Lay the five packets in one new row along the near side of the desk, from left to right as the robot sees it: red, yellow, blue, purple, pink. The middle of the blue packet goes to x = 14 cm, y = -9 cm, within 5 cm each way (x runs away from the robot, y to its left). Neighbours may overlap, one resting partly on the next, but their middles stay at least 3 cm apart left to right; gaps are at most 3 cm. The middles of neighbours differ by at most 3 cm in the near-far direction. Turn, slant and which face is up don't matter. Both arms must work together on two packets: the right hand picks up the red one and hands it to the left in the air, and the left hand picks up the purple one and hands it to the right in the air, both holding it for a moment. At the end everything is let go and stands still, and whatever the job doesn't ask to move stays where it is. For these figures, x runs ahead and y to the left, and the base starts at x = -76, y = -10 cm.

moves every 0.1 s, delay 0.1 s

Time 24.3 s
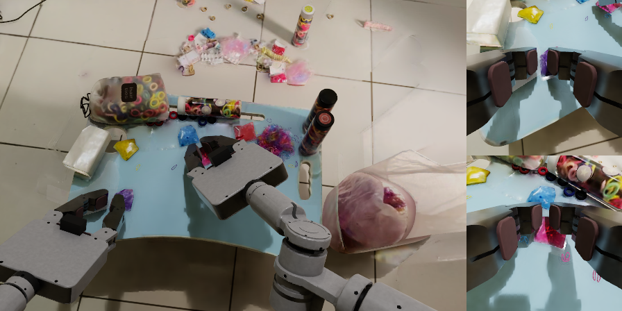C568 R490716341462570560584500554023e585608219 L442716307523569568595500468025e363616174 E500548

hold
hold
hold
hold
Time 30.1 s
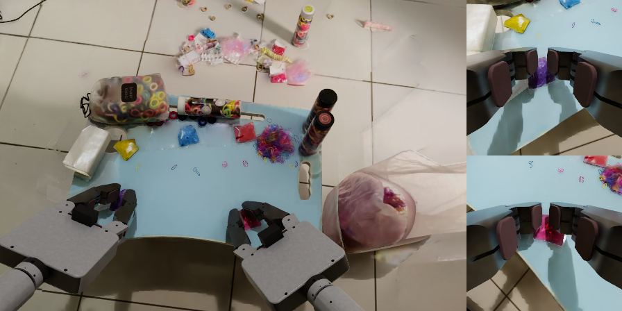C568 R514716301463570561586500552023e616614184 L449715311527571565593500462022e365616179 E500548

L502510505e510503497
L500509500
L498507497
L498505496
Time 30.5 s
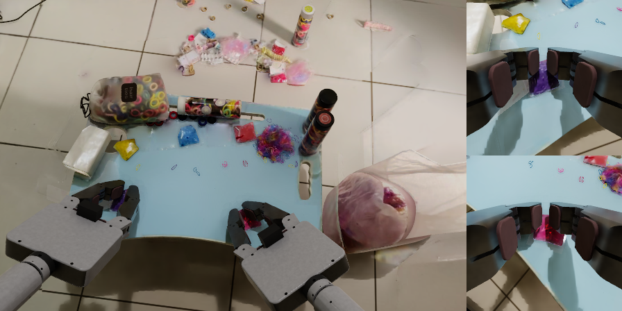C568 R514716301463570561586500552023e616614184 L449716313527570566592501462024e368617179 E500548

L498504497
L499502498
L499502499
hold
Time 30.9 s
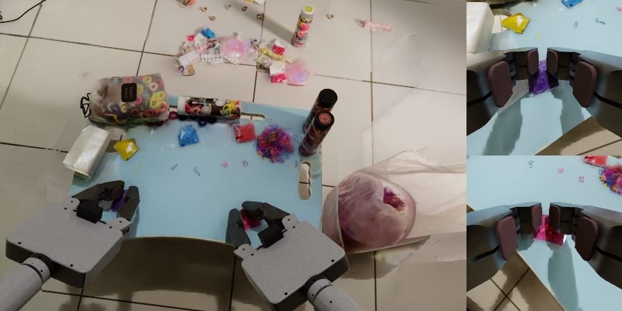C568 R514716301463570561586500552023e616614184 L449717313527570566592501462024e369617178 E500548

hold
R499499501 L497501499501499499500
R498498502 L495500498
R498491502 L490501495
R499484501 L487501495499499500500
R497477500497506502540 L484501493
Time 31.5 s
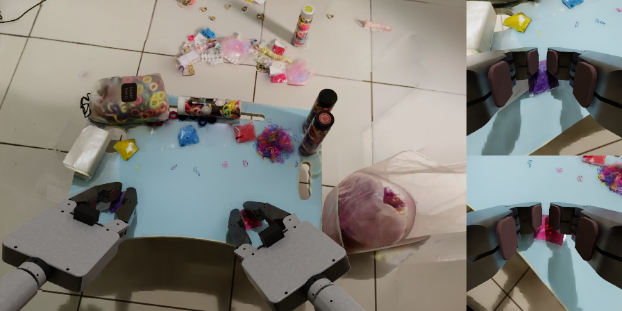C568 R515715301464571561586501551023e616614184 L447717312527569567593500463024e368617176 E500548

R496473501495511504540 L484501492500498501500
R489475505490521509540 L483501491
R485481507485531513538 L484502490
R479482509484535516521 L483502490500499500500
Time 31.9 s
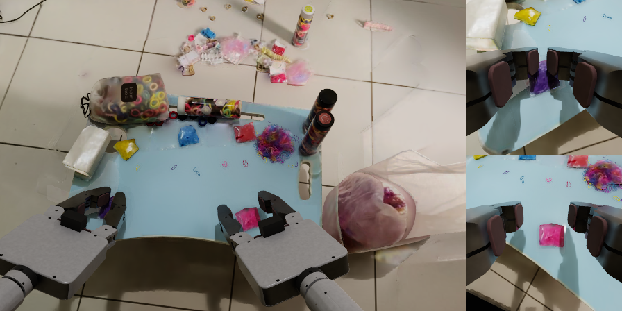C568 R514706302475577558597515520098e603615185 L441716308526569568593500464024e364616171 E500548

R479483511484536516500 L483501491
R480484511483536516500 L483502490499499500500
R478483512483536516500 L484501491
R479484512483536516500e450483545 L484501491500498500500e496497486
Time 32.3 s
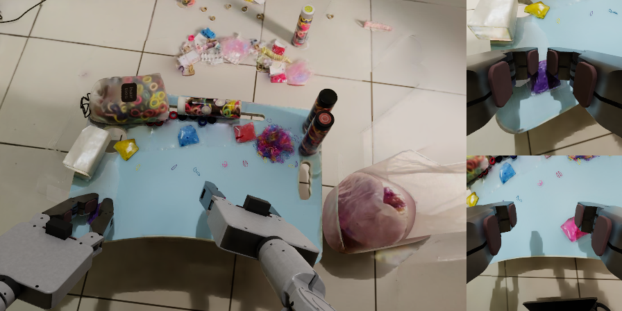C568 R507700306487587547586534461101e576614192 L434716304525569568594499466024e360614166 E500548

R479483512483536516500e462480551 L484502491e497497484
R483482515483535515500 L484502490
R481482515483535515500 L485501491
R485483516484534513500e502474562 L489501494500499500500
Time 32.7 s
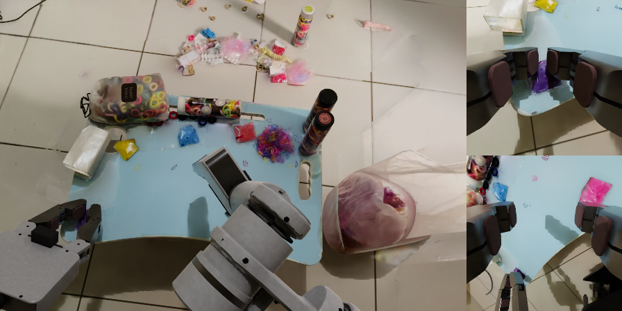C568 R500695308487594530549532419101e563607209 L429716301524569568594499467024e358613162 E500548

R488484516485533513500 L493501496
R493488513490523509500 L496502497
R494492508494514506500 L499501499
R497496503497506503500e506495512
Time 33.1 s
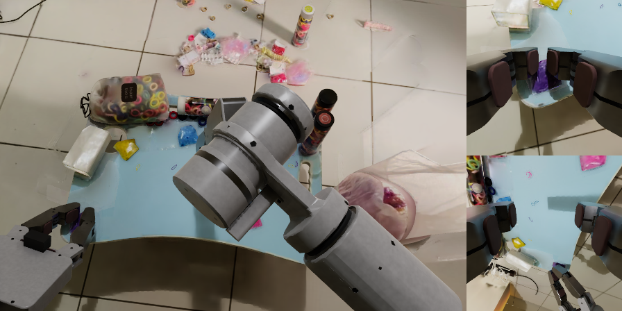C568 R495690313482597518507519402101e562598228 L427717300524569569595499468024e357612160 E500548

Re506498507
R502500502
R500500501
hold
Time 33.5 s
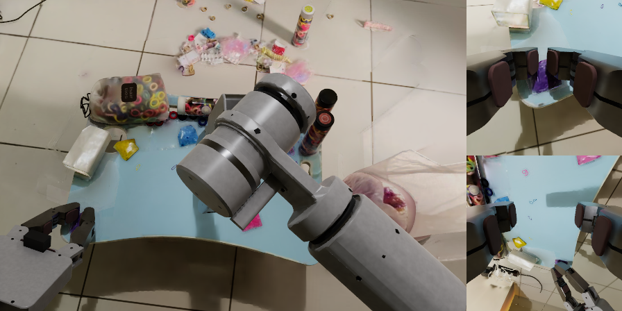C568 R494690313481597516504517401101e563597230 L427717300524569568595499468024e357612160 E500548

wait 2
L499501497
L499501495
L499502491499499501500
L498502488
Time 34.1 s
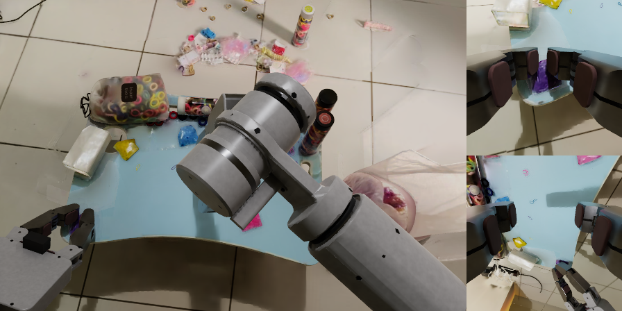C568 R494690313481597516504517401101e563597230 L426717299523569568595500468024e358612158 E500548

L496501486500498500500
L494502484e505497480
L494503484
L494502485500498500500
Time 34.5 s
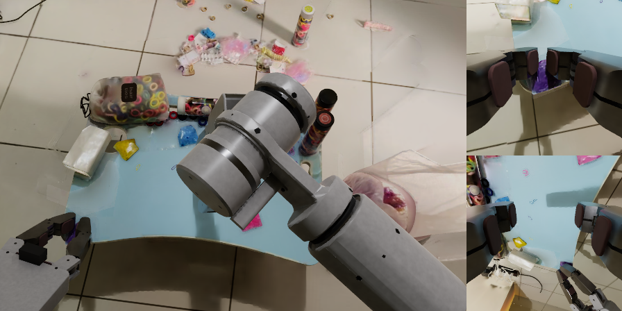C568 R494690313481597516504517401101e563597230 L425716294522569569595500470024e359611152 E500548

L495501489
L496502492
L498501497
L499502498
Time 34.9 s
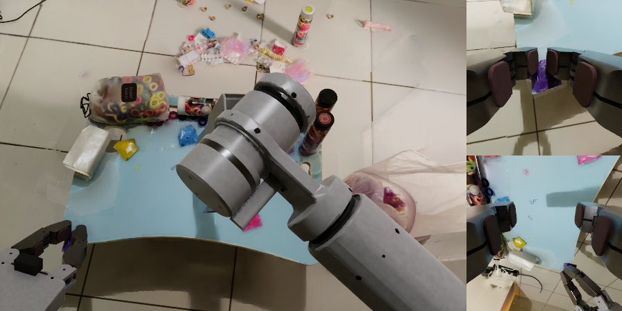C568 R494690313481597516504517401101e563597230 L424717290521569569596500472024e361610148 E500548

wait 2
L500500500
L501498501
L500491502
L501484502
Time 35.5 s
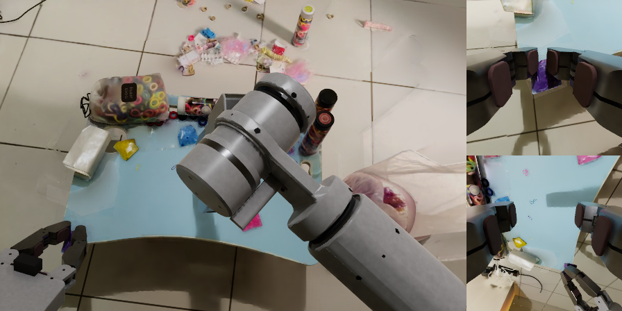C568 R494690313481597516504517401101e563597230 L423716289520570569596500472024e358610150 E500548

L500479495492500502540
L499478489484499505540
L501484485470499509540
L502495480458497511538
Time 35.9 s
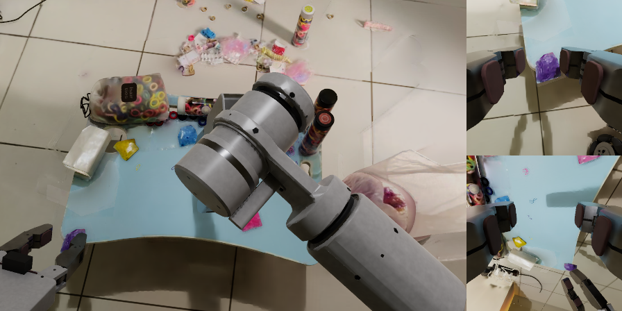C568 R494690313481597516504517402101e563597230 L421712283514583554597500475072e352609164 E500548

L501499488461498511521e553505623
L507503494466498509500e566496598
L506514502481498505500
L504523506494499501500
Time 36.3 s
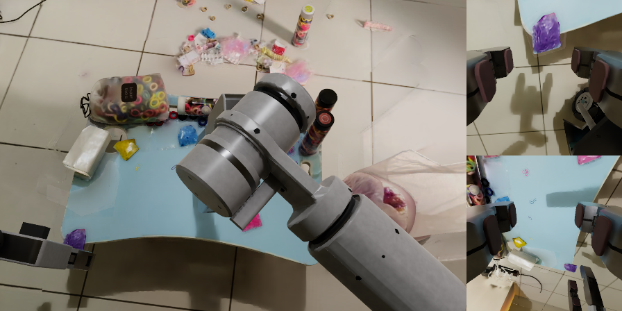C568 R494690313481597516504517401101e563597230 L421715277501600505598500479102e365610208 E500548

L501522504
L501515507
L502507508
L501502506
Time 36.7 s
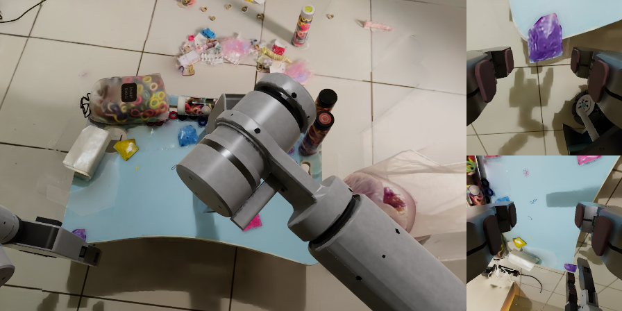C568 R494690313481597516504517401101e563597230 L421723279500600501598500479101e370609213 E500548

L501501503e505501500
Le504502498
hold
hold
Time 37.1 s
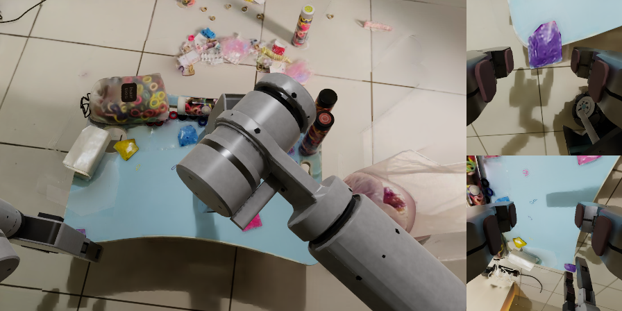C568 R494690313481597516504517401101e563597230 L421723280500600501598500478101e371609214 E500548

hold
L500500500500500500479
L500499500500500501479
L501499499500500501505
